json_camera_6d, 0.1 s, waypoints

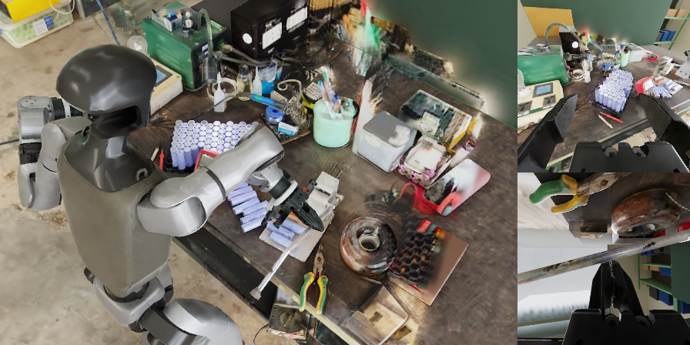R 125 114 1088, 72 69 10, 56 -66 51, 0. L -334 -159 1198, 87 -16 46, 44 66 -60, 82. Camera 1030, 0 -64 -76
{"right": {"position": [0.125, 0.114, 1.088], "rotation": [-0.418, 0.303, 0.856, 0.559, -0.657, 0.506], "gripper": 0.000}, "left": {"position": [-0.334, -0.159, 1.198], "rotation": [0.210, -0.731, -0.649, 0.442, 0.663, -0.604], "gripper": 0.082}}

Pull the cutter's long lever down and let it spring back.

{"right": {"position": [0.118, 0.121, 1.092], "rotation": [-0.461, 0.302, 0.835, 0.568, -0.623, 0.539], "gripper": 0.000}, "left": {"position": [-0.334, -0.159, 1.197], "rotation": [0.209, -0.731, -0.649, 0.442, 0.663, -0.604], "gripper": 0.082}}
